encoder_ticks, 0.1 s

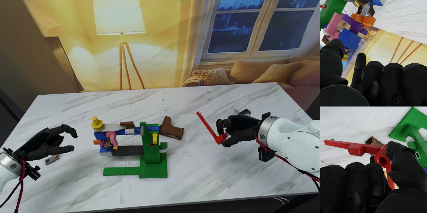R joints -76 -6 55 -125 -5 12 11, 402 -213 232, 0 67 -74, -99 8 7, 23, tips 16 -129 201, 26 -146 198, -1 -111 118, 8 -116 107, 22 -114 97. L joints -133 7 177 -93 0 -33 40, 419 282 220, 5 -96 -27, 100 3 6, 30, tips -15 137 198, -4 164 191, -10 125 107, -2 127 93, 8 125 80. Camera 77 -4 704, 72 -1 -70, -4 -100 -2
1183,1981,2669,621,1986,2189,2168,23,16,-129,201,26,-146,198,-1,-111,118,8,-116,107,22,-114,97,539,2127,4067,988,2046,1674,2502,30,-15,137,198,-4,164,191,-10,125,107,-2,127,93,8,125,80

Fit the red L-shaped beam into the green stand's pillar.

1138,2158,2645,561,2165,2100,1999,0,16,-129,201,26,-147,198,-1,-111,118,8,-116,107,22,-114,97,539,2127,4067,988,2046,1674,2502,32,-15,137,198,-4,164,191,-10,125,107,-2,127,93,8,125,80
